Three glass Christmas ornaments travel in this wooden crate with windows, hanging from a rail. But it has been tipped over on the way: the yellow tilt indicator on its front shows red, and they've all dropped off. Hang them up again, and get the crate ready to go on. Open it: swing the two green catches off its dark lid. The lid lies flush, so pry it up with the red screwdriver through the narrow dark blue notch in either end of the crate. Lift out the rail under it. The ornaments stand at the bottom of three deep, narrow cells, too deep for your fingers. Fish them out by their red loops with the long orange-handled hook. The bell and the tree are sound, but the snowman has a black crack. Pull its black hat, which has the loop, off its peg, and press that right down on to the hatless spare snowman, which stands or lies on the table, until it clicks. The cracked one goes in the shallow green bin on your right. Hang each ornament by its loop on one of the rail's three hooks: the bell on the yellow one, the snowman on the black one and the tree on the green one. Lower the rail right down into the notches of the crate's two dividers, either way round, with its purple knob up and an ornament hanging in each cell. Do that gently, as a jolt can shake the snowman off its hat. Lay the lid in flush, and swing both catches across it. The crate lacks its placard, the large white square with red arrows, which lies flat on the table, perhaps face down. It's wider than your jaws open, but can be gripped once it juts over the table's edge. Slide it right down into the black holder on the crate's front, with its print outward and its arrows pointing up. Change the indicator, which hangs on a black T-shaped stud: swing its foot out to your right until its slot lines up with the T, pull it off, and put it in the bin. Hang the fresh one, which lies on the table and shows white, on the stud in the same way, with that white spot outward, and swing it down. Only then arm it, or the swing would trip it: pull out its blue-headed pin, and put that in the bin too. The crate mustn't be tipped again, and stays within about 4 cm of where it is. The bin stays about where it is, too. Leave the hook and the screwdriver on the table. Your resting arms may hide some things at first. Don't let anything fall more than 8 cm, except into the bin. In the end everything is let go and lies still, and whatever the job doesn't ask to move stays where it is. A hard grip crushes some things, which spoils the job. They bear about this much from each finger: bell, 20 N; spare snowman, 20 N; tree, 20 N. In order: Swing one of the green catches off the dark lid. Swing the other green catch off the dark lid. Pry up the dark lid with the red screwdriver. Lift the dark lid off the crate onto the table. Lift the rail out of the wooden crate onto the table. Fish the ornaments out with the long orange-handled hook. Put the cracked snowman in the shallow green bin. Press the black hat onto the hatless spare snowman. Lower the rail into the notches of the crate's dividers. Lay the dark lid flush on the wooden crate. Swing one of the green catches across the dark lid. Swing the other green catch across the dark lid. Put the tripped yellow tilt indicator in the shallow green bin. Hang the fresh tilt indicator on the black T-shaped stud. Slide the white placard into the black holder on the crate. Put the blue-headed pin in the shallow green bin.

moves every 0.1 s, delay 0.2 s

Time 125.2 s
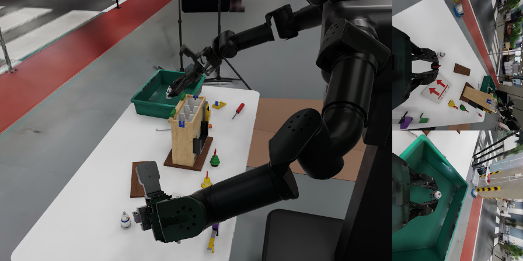C532 R466692636425565487482500598031e588608624 L461685439471565571592498539021e554600396

R497498494 L487497487501496502490
R498498494 L492498492
R498498494 L493496497
R498499495 L493496496
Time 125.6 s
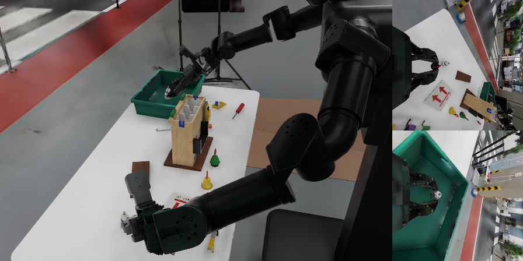C532 R465692636425565487483500598031e586608622 L457684434468564570590498543021e553603398

R498499494 L493496496
R498499494 L493496496
R498499494 L493496496
R498499494 L493496496
